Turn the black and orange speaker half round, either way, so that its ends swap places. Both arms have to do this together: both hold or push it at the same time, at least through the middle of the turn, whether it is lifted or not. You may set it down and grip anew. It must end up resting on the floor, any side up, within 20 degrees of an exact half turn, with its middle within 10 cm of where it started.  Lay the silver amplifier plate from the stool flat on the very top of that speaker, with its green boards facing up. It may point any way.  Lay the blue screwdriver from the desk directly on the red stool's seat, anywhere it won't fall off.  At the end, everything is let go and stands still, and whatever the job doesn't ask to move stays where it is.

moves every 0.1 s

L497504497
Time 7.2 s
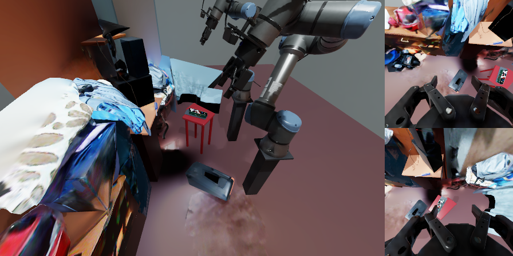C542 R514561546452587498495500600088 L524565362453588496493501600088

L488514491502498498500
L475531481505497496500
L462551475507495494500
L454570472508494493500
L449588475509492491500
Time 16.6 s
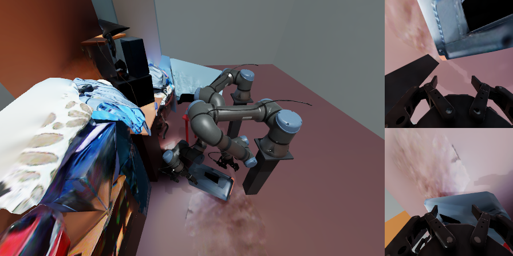C542 R502755379555582483444552565088 L578755409532595501433522571088

R500505501500500500460 L500506501501500500460
R500510500500500500460 L501513501501499500460
R500515499500500500460 L501519502501499500460
R499515498500500501460 L501519502500499500460
R500515499500500501460 L501518502500500500460
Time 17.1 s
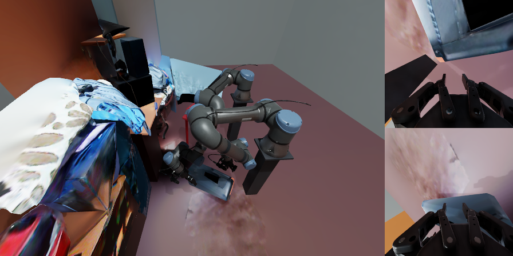C542 R502760379555582483444551565038 L578761410532595502432521570038

R500514499500500501460 L501517502500500500460
R499514498500500500470 L501517502500499500470
R499510498500500500486 L500513502500499500485
R499510499500500500495 L501513502500499500495
R500511500 L502514502
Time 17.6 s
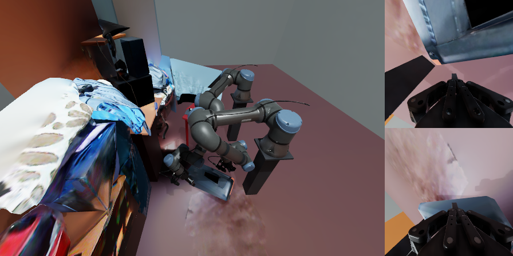C542 R502765379555582483444551565000 L578767411532595502432521570000

R499514499 L502518502
R500515499 L501518502
R500515499 L501519502501499500500
R501516499 L502519502
R501515498 L502519502
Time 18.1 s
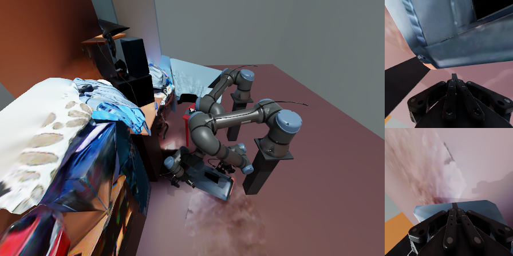C542 R502772378555582483444551565000 L578775411531595503431521569000

R501512499 L501513502
R504506504 L499507496
R507501510 L496501491
R509497513 L493500486
R505495506 L495500491
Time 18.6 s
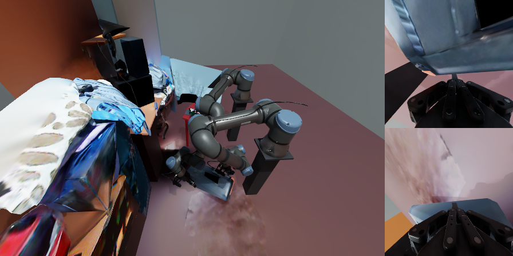C542 R505775382555582483444551565000 L577778409532595503431521569000

R499496504501501502500 L495500489500502500500
R494497503503503503500 L496500487499504500500
R492497505504504503500 L495499483499506500500
R492497505504505503500 L494498483498506501500
R492496505504505503500 L492498482498506501500
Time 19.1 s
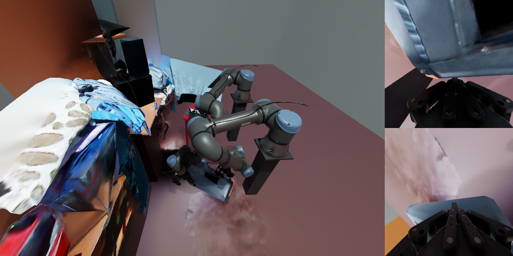C542 R503774384551585484445546570000 L576777403532595500436522574000

R493497505504505503500 L492498484498505501500
R493497504504506503500 L492500483498506501500
R492498505504506503500 L493500483499507501500
R491498506505507503500 L490501477498510501500
R491499506505506503500 L489501472498512501500
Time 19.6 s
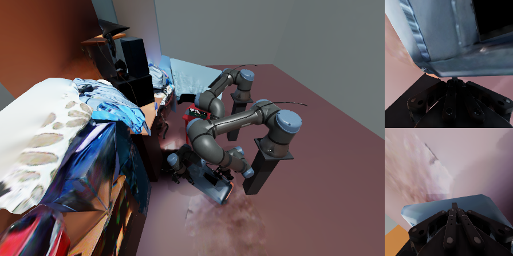C542 R500774386546588486450539577000 L574777397532595495444523580000

R492499505504506503500 L492501483498507501500
R493499506504506503500 L491500482498507502500
R494498507505507502500 L491500483498507502500
R495498509505508502500 L490500482498508502500
R495499509505508502500 L487501474498512503500
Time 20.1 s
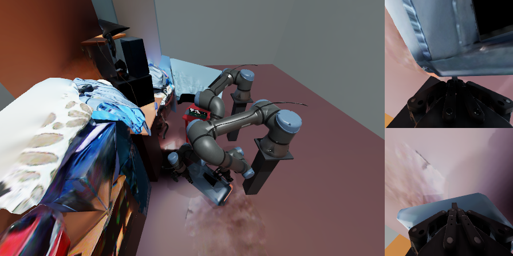C542 R497774389541590488457531585000 L572776391531595490453524585000

R495499508504507502500 L487501474498512503500
R497499508504506501500 L491501483499508502500
R497499509504506501500 L488502476499510503500
R498499509504507501500 L490501484499507502500
R499498508504506501500 L491500485499506502500
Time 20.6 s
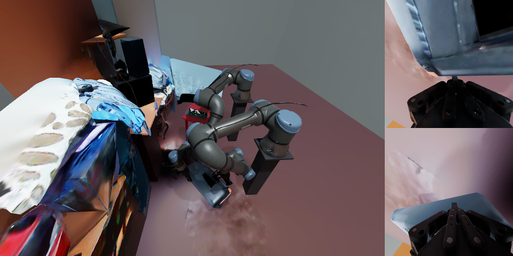C542 R496774393538592489465525590000 L570776385528595486462524589000

R498498507504505501500 L489501481499508503500
R498498506503505501500 L488501481499508503500
R498498504502504501500 L488502478498508503500
R499497504502504501500 L490501484499506502500
R499498504502503500500 L487503478498508503500
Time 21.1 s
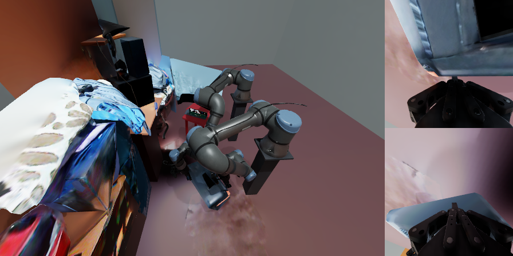C542 R495774396535593491471521593000 L568776380525595483470524593000

R500499504502504500500 L493501491499504501500
R501500504501503500500 L494501492499504501500
R501501504501503500500 L492502490499504502500
R500500500500500500500 L500500500500500500500
R500500500 L500500500
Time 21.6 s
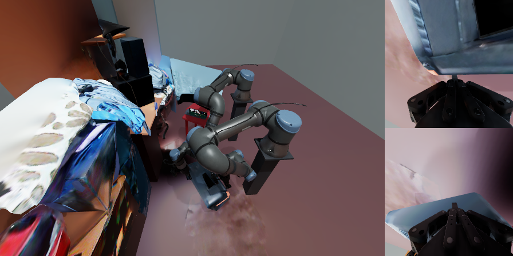C542 R495774396535593491474519595000 L568776379525595482474524593000

hold
L502499501
hold
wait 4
R498499499499497499500 L503500501494497501500
R496499498498494499500 L506499502488494503500
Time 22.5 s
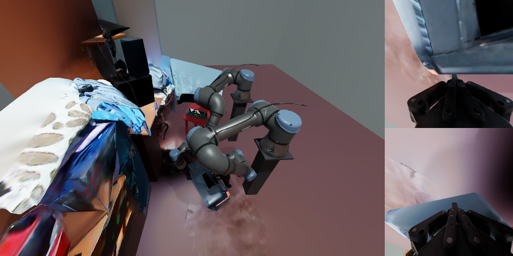C542 R495774396536593491472520594000 L569776379524595479472527592000

R495500498497493498500 L507505503485493504500
R496503499497494499500 L505511502487495504500
R497504499497494498500 L504516501488495503500
R498503500498495499500 L503511501491497502500
R500501501499496499500 L501505500493497502500
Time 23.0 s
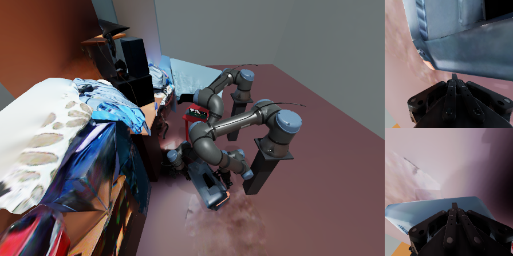C542 R494775396539592490463525590000 L571780380522591464463542583000

R502500502 L499499499495498501500
R504498503 L496498497496498501500
R506496502 L493497496
R502494502502501501500 L490497492501502500500
R499495503505503501500 L490496489502504500500
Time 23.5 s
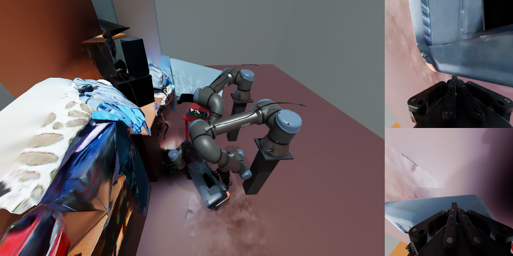C542 R496774398538592492463523590000 L569779378521589461462545581000

R497495505506504501500 L490496487503506500500
R496495506506505501500 L488495487503506500500
R497495504504504501500 L491497490503504499500
R497495504504504501500 L490497490504504499500
R498495504503505501500 L488497489505505500500
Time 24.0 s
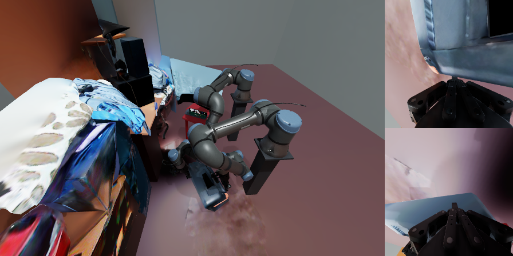C542 R494773400537593497469516594000 L566778375520591464468541585000

R500500500500500500500 L500500500500500500500
R500500500500500500500 L500500500
L506500508496497501500
hold
hold
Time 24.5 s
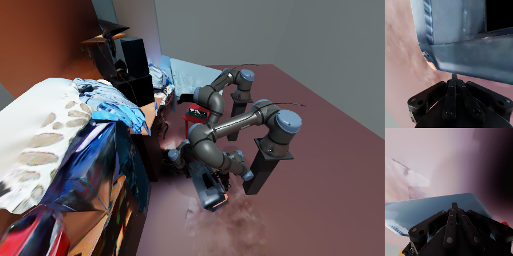C542 R495773401537593497469515594000 L566778375520591463468541585000

hold
hold
R497501497 L501496502508500498500
R494503495499499499500 L502493504516500495500
R493505494499500498500 L501491503522500495500
R495507497499500497500 L499492500521500497500
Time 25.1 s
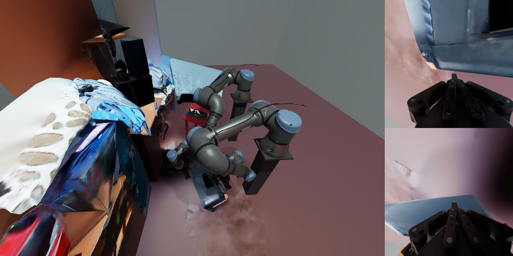C542 R493773399538592497469516594000 L567776376525595481470526592000

R497507498499502496500 L499494497521500500500
R499507498499502496500 L499495495522500502500
R500508499499503496500 L500497494522500504500
R501508499499503497500 L500498493521500506500
R501508499499503497500 L501500493520500508500
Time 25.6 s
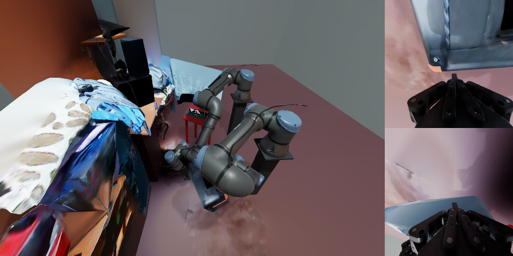C542 R492776397543590493473519594000 L568775374520597514470493595000

R502508499500503497500 L502501493520500509500
R502508499500502496500 L503504493519499511500
R502508500499502496500 L503506494518499512500
R502508500499502496500 L503509494516499514500
R503508500499502497500 L503510497516499515500
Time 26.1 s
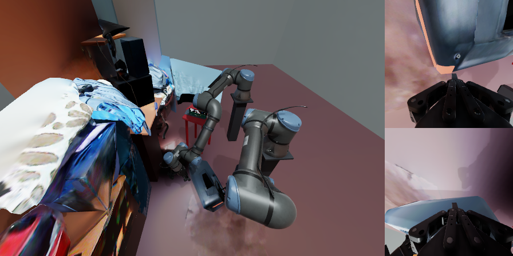C542 R493778396547588491478522595000 L569777372502591541474461588000

R503508499499502497500 L504512499514498517500
R503507500499502497500 L503513500513498517500
R501505501 L502509500508499512500
R502505501500502498500 L501508500506499510500
R502505501 L501508502505499509500
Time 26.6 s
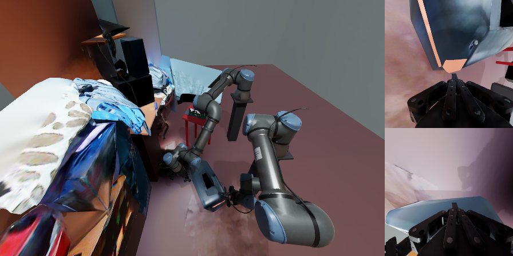C542 R494780395550586489481524595000 L570781372483582555482443580000

R502506500500502498500 L502511502506498511500
R501505501 L501508502505499508500
R501505501 L501507501504498507500
R501504501500501499500 L501506502504499507500
R501504501 L501507502504498507500
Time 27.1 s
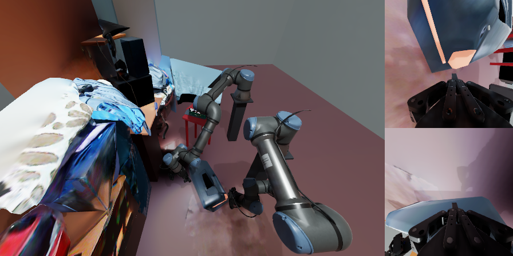C542 R494781395551585488483524596000 L571785373472575560489435575000

R501504501499501498500 L501506502503499507500
R501504502 L501506501502499506500
R501504501 L501506501502499505500
R501503501 L500504501502499503500
R501503501500501499500 L500504501502499503500
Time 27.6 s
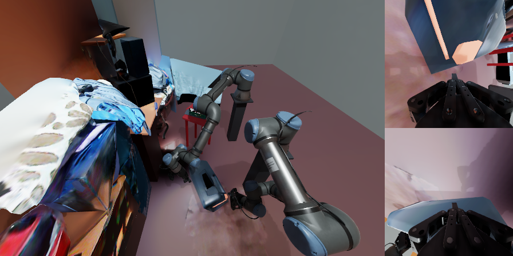C542 R495781395552584487484525595000 L571787374465570563493432573000

R502504501 L500503501502499503500
R502504501 L501504501502499504500
R501503501 L501503501501499503500
L501503500501499503500
R500502501 L500503500501499502500
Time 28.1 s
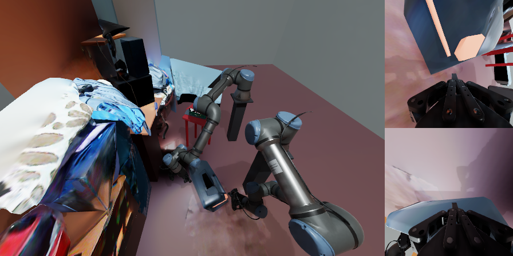C542 R495782395553584487485525596000 L572788374461567564495430571000

R500502500500501499500 L500503500502499503500
L500503501
L501503501501500503500
L501503501501500502500
R500500499 L501503500501499503500
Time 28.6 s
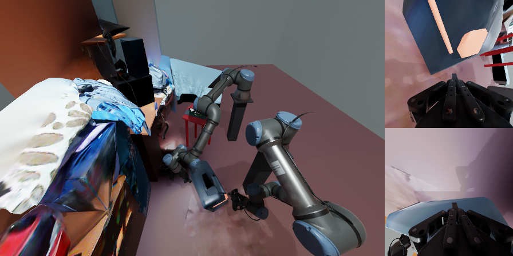C542 R495783395553583486486525596000 L572789375458564565498428569000

L500503500
L501503501501499502500
R501501500500500499500 L501503501502500502500
L501502501
hold
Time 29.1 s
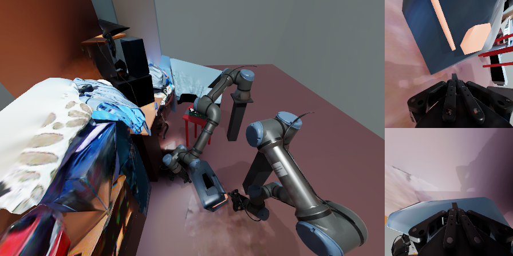C542 R495783394554583486486525596000 L572790375456561566499426568000

hold
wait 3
R502500500 L497500498
R504499501 L494499497
R505498502 L491498496
R505495500 L492498495
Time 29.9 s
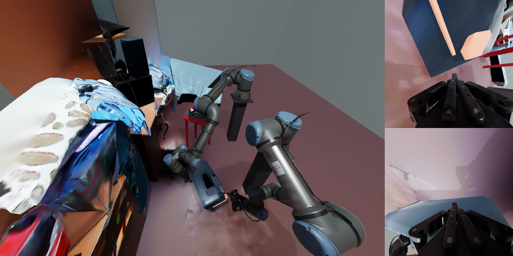C542 R497783396554583486486525596000 L570790375456561566499426568000

R506496504502503500500 L493498492498503500500
R507496509504506500500 L495498488497506499500
R506497508504505499500 L497498489497506499500
R506498509504505500500 L498498490498506498500
R507498510504506500500 L497498489497507498500
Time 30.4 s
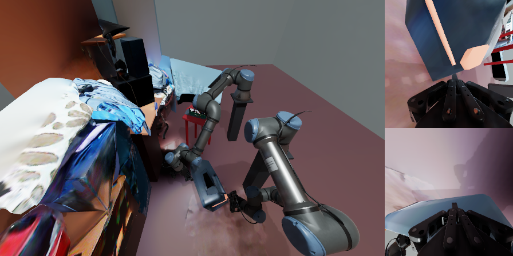C542 R499782399553584487492521598000 L568789372462563567504428570000

R509499515505508500500 L496498485496509498500
R507499509503505500500 L496499488497506499500
R507498508503505500500 L496499489498506499500
R500500500500500500500 L500500500500500500500
R500500500500500500500 L500500500
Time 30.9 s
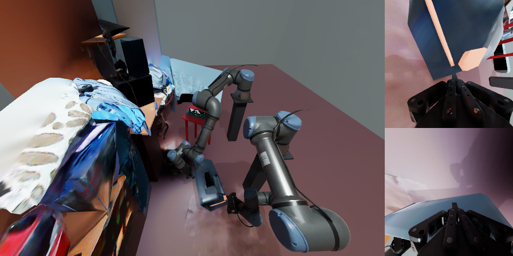C542 R501782404552585487500516599000 L568788369469566569508430571000

R495501492 L502499504500497501500
R495500492 L501499501
R499501497 L501499500
hold
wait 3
R504498503503499500500 L500500501498499501500
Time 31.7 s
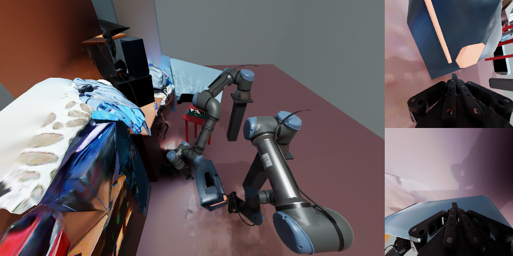C542 R500782402552584486499517599000 L568788370468566568508430571000

R506496505505498499500 L501500502495498501500
R507496508506500500500 L499500500495500501500
R505496506504503500500 L498499497498504500500
R508498509505507501500 L495499492500508499500
R510498511505508501500 L494499488499509499500
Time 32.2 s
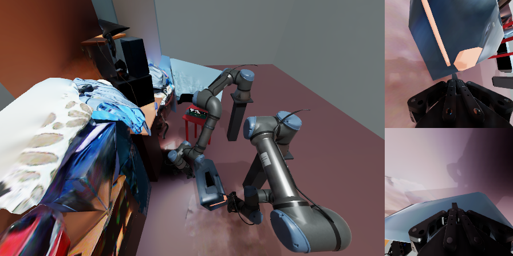C542 R503782406551585491503509600000 L567788368471569567511433574000

R509498510505507501500 L495499489499508499500
R510497509504507501500 L493498488499508499500
R511497509504507501500 L490499483498512499500
R517495515506511501500 L488498482499513498500
R513496509504509501500 L492499487499510499500
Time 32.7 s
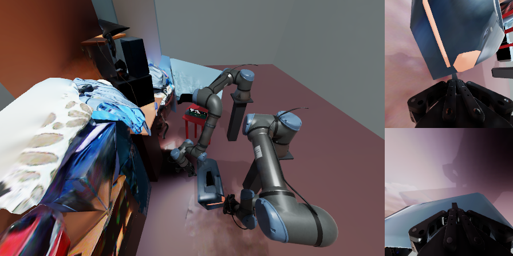C542 R507782411549587491513503599000 L565787364483570569520434572000

R514494510504510502500 L493500490499507499500
R509497505502506502500 L493499491499507499500
R512498506502507501500 L491498490499508499500
R516496508503508501500 L489496486499510499500
R514495508503509502500 L486497484499513498500
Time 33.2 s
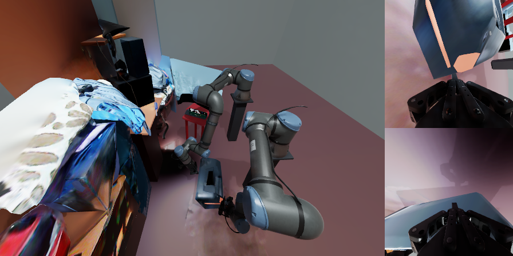C542 R510781414546588490522499598000 L562786359494571570529434569000

R517496510504510502500 L492498491499507499500
R520494509504512502500 L491500492499508499500
R516494504503511503500 L488499490499510499500
R518492503503512503500 L483498488499512499500
R514494504502509502500 L486497490499510499500
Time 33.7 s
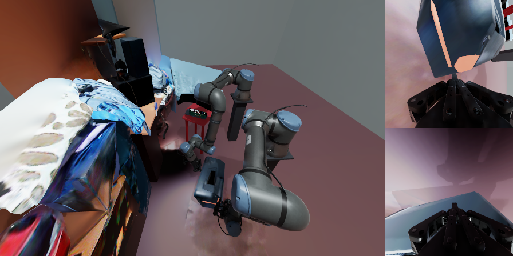C542 R518780418542590488538495592001 L558785355505572570537434565000

R509496502501506501500 L491498493500507499500
R510495502502506501500 L490498494499507499500
R510496501502507502500 L481497489499513498500
R515494503503509502500 L484497493499510499500
R514494503502509502500 L485497493499511499500
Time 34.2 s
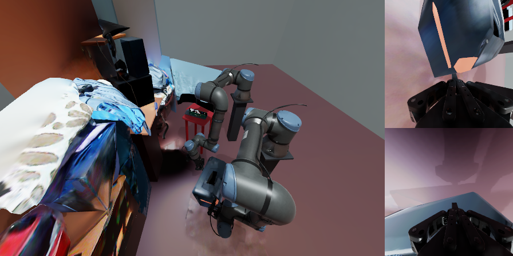C542 R523779421538592487549492587000 L553784353516572568543433561000

R510495501501506501500 L489498495499507500500
R508495500501506501500 L488497495499507500500
R510496500501507501500 L487498496499507499500
R513495501502509502500 L483498496499510499500
R512494500502509502500 L484498497499510499500
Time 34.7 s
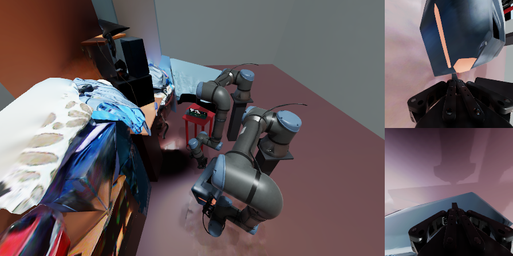C542 R528778422534593485559491580000 L549783351523573565549434557000

R509494500502506501500 L484497497499509499500
R509495500501506501500 L476498497499513499500
R509495499500507501500 L486498499499507499500
R511494499501508501500 L483498499499509499500
R511493499501508500500 L482497499498509499500
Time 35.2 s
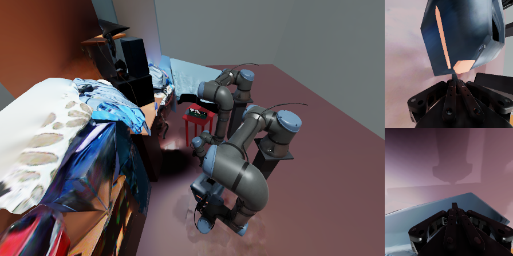C542 R532777424531594485568489573000 L542782350535573559556433550000

R509494498501507500500 L485498500499508500500
R508494498500507500500 L485498501499508500500
R508496498500507500500 L476497501498512500500
R510495497500507500500 L482497502499508500500
R510496497500508499500 L483497502499508500500
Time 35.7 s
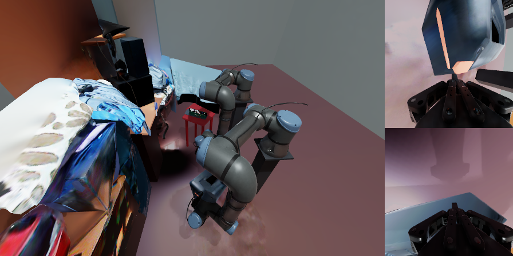C542 R537776424530594483576488564000 L535781350542574552561434544000

R509496497500506499500 L486498503499507500500
R508496497500506499500 L486498504499507500500
R509497498500506499500 L476497504498511500500
R509496498499507499500 L482496505499508500500
R509496498499507499500 L471496506498512500500
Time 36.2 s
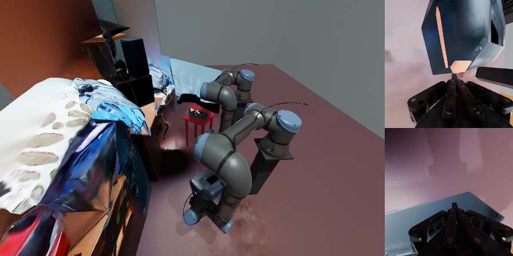C542 R540774424529594480582486556000 L530780351548574547565434539000

R508497499499506499500 L471495507498512500500
R507498499500506499500 L486497505498507500500
R508497499499507498500 L485497506498507501500
R508496499499507498500 L484497507498508501500
R509496498498507498500 L484497508499507501500
